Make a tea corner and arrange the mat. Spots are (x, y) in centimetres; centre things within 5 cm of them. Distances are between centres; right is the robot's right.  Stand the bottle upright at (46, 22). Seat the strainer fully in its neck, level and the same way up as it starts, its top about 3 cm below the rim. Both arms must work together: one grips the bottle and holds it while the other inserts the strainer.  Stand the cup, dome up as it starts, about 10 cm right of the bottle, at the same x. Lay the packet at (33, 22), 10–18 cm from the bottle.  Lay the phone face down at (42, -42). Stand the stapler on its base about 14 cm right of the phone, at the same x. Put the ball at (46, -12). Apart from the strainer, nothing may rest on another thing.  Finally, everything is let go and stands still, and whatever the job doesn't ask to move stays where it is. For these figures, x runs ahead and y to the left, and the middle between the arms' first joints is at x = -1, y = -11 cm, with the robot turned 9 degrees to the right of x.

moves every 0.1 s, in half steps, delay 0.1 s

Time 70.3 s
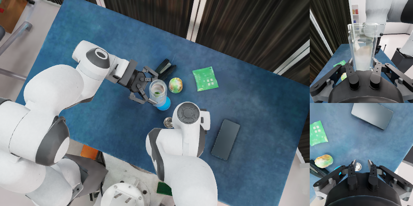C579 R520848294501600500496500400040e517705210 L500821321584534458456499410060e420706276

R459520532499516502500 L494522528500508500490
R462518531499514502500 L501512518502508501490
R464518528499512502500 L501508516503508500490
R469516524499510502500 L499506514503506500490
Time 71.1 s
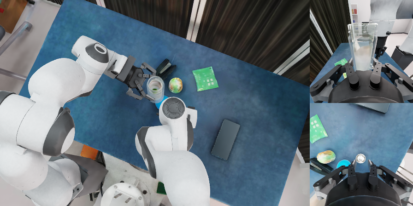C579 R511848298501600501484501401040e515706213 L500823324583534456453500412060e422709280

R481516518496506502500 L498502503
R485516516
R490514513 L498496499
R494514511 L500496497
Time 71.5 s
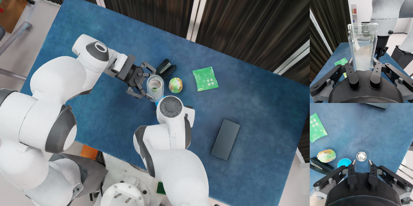C579 R509849299500600501482501402040e515707214 L499824325583534455453499412060e423709281

R497514508 L500496497
R497514508 L500496497
R497514508 L500496497
R497512508 L500496497
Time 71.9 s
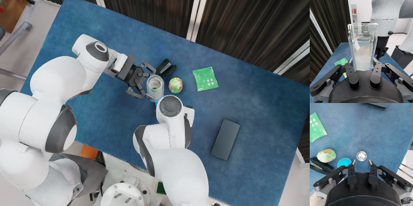C579 R509849299500600500482501402040e515707215 L499824325583534455453499412060e423709281

R498508506 L500496497
R499504504 L500496497
L500496497
L500496497
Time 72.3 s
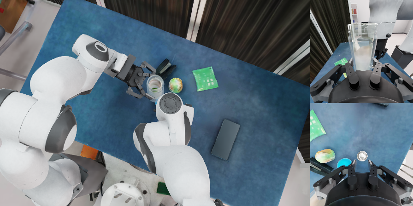C579 R509851300500600499482499402040e516708217 L499824325583534455453499412060e423709281

L500496497
R501498498
R501498498
R501498498
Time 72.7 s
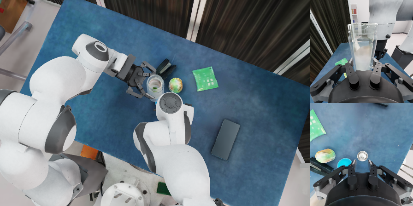C579 R509851300500600499482499402040e516709217 L500823325583534455453500412060e423709281

R501498498
R501498498
R500498497
R501498498
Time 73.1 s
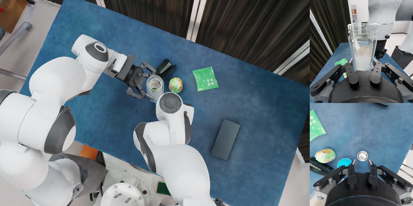C579 R509851300500600499482499402040e516709217 L499823324583534455453499412060e422709281

R501498498
R500498497
R500498497
R500498497
R501498498
R500498497
R509508494501500498475
R516518492501500498475
R520526490503500500479
R516524495502500501489
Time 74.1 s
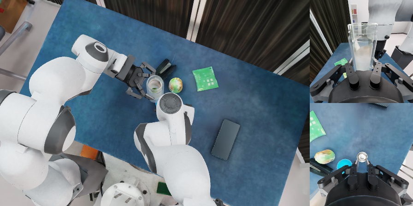C579 R510852299501600499482499402015e516709217 L499823324583534455453499412060e422709281

R510528500
R504530505
R500534507
R500536507
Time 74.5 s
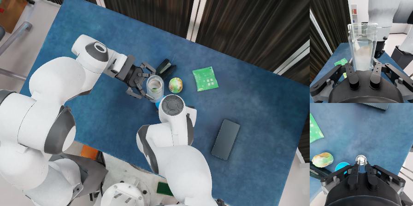C579 R512853298501600498482498402014e517709218 L499823324583534455453499412060e422709281

R497536508
R497536508
R496530509
R496524509
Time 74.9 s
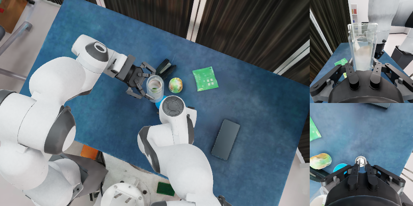C579 R512856298501600498482498402014e518710219 L499823325583534455453499412060e422709281

R497518510
R497516510
R497514510
R497514510
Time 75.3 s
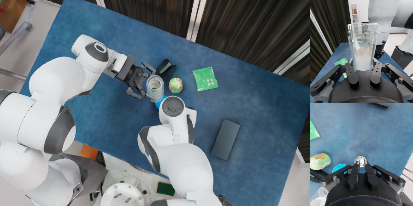C579 R512857298501600498482499402014e518711220 L499823325583534455453499412060e422709281

R498514509
R498512506
R499508504
R499502504
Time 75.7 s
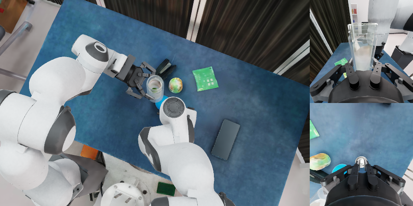C579 R512859298500600499482499402014e519711221 L499823325583534455453499412060e422709281

R499498504
R501496506
R500496503
hold
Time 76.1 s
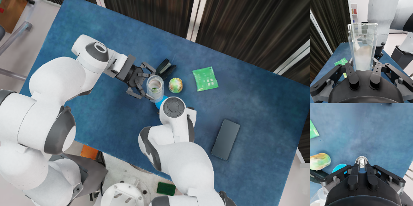C579 R512859299500600500482500402014e519712222 L499823325583534455453499412060e422709281

hold
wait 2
R500502497500500500491
R500504497500500500491
R500506497500500500495
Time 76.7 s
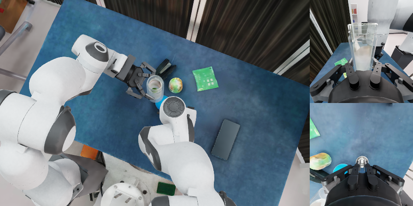C579 R512859299500600500482500402005e519712222 L499823325583534455453499412060e422709281

R500508497
R500508497
R498510499
R500508500
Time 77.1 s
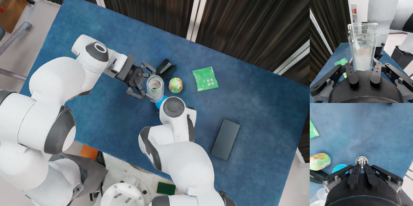C579 R512859299500600499482499402006e519712222 L499823325583534455453499412060e422709281

R499506502
R499504502
R498502503
R498502503
hold
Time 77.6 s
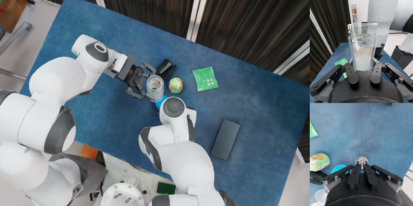C579 R512860299500600499482499402006e519712222 L499823325583534455453499412060e422709281

hold
hold
hold
hold
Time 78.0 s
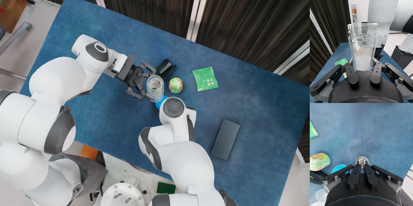C579 R512860299500600500482500402006e519712223 L499823325583534455453499412060e422709281

hold
hold
R501500498500500500490
hold
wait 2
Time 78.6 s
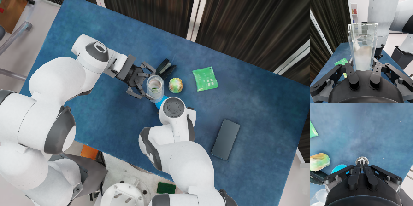C579 R512860299500600500482500402002e519712222 L499823325583534455453499412060e422709281

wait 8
R500472497
R498444496500496500498
R491404486500490500498
R482368471497482500498
R475342454497474500498
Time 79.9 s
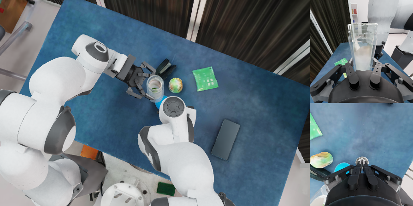C579 R510853300499600501484501401002e516709217 L499823325583534455453499412060e422709281

R470330440497468498498
R479372444497474498498
R480376437498474499498
R476376435497470500498
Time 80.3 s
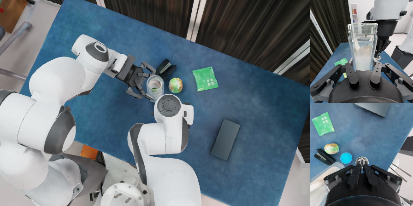C579 R507833296501600501496501400002e508702200 L499823325583534455453499412060e422709281

R469364432496466502498
R462350431497464500498
R452342431499462502498
R448340433499460502498
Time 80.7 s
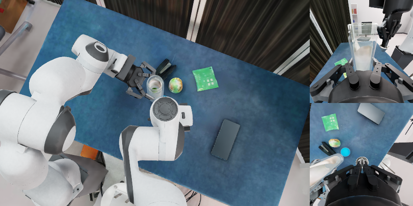C579 R504815289502600500512500401002e501700183 L499823325583534455453499412060e422709281

R433372460499460504498
R418404486498462506498
R408436506497466508498
R413460532494466508498
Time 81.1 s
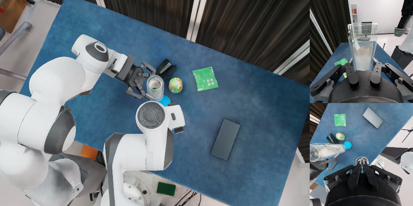C579 R495798286504600503528502404002e496700171 L499823325583534455453499412060e422709281

R420470553492468507498
R426474569491468508498
R447468580490468507498
R466462589489468504498
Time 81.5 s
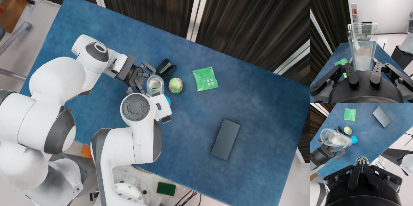C579 R486794294502600504540503408002e498700177 L499823325583534455453499412060e422709281

R478458589489470504498
R483464570489476504498
R488466559489478504498
R491470548490480503498
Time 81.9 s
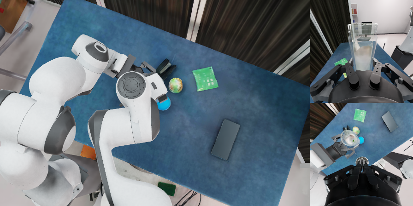C579 R484789306501600503549502413002e501700187 L499823325583534455453499412060e422709281

R492470544492480501498
R492470537493482502498
R490474530493484502498
R490476523493486502498
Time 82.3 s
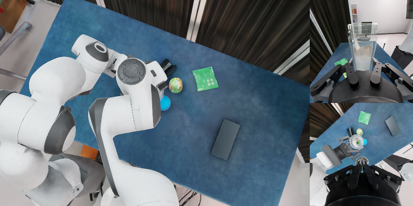C579 R485787312501600503553502415002e503700194 L499823325583534455453499412060e422709281

R491478518493486502498
R491478516493486502498
R491480516493486502498
R492480514492486501498
